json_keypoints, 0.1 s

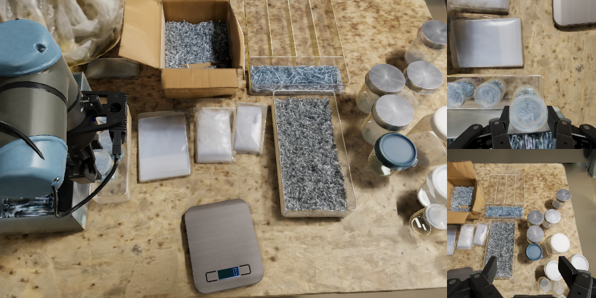R 375 -356 436, 49 1 -87, 0 -100 -1, 88. L 386 215 134, 0 0 -100, -100 -6 0, 55. Camera 82 4 747, 46 -5 -88, -6 -100 2
{"right": {"points": [316.1, -356.9, 540.8, 375.0, -302.2, 436.7, 374.7, -409.8, 435.6]}, "left": {"points": [385.2, 215.4, 254.2, 348.0, 213.3, 134.0, 423.3, 217.7, 134.3]}}

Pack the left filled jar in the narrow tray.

{"left": {"points": [385.3, 214.7, 236.3, 367.9, 213.8, 116.3, 403.0, 215.9, 116.3]}}
